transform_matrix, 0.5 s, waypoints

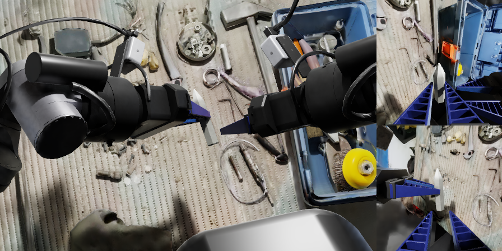R 298 -73 202, 14 71 -70, 13 -71 -69, 32. L 331 -31 178, 0 -71 -71, 1 -71 71, 22. Camera 144 28 1081, 19 -4 -98, -21 -98 0
right matrix: 0.982 0.131 0.138 0.298 -0.004 -0.709 0.705 -0.073 0.190 -0.693 -0.696 0.202; gripper: 0.032
left matrix: 1.000 0.008 0.004 0.331 0.008 -0.705 -0.709 -0.031 -0.003 0.709 -0.705 0.178; gripper: 0.022

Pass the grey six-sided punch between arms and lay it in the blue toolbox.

right matrix: 0.982 0.128 0.136 0.303 -0.007 -0.701 0.713 -0.041 0.187 -0.701 -0.688 0.174; gripper: 0.000
left matrix: 1.000 0.007 0.003 0.331 0.007 -0.706 -0.709 -0.031 -0.003 0.709 -0.706 0.178; gripper: 0.000
